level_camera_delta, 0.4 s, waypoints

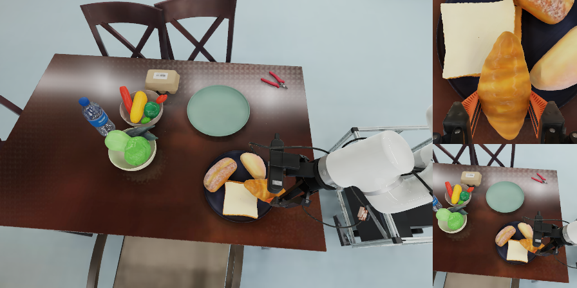R 176 743 202, -39 92 5, 14 0 99, 63. Camera 797, 0 89 45, 100 0 0

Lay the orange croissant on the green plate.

R490450515500501501459
